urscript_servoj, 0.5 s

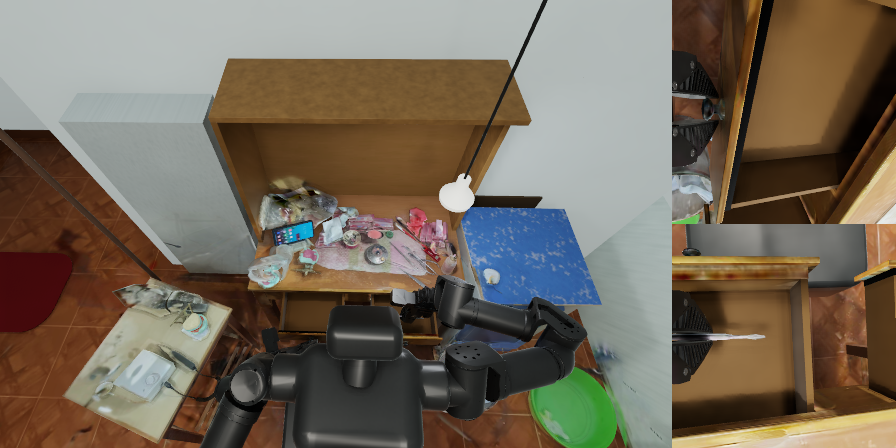R joints -47 -72 67 -148 -31 70 37, 283 -183 -15, 3 23 -97, 100 -6 2, 6. L joints 63 23 14 -145 61 41 3, 189 147 -72, 49 -50 -71, 0 -82 58, 20. Camera -128 31 1230, 54 3 -84, 3 -100 -2
servoj([-0.8226, -1.2636, 1.1632, -2.5849, -0.5358, 1.2232, 0.6507]) # right
rq_move(241) # right
servoj([1.1040, 0.4095, 0.2508, -2.5220, 1.0686, 0.7206, 0.0587]) # left
rq_move(209) # left

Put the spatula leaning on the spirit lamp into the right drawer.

servoj([-0.7448, -1.2147, 1.2767, -2.4613, -0.4231, 1.1186, 0.5946]) # right
rq_move(255) # right
rq_move(242) # left
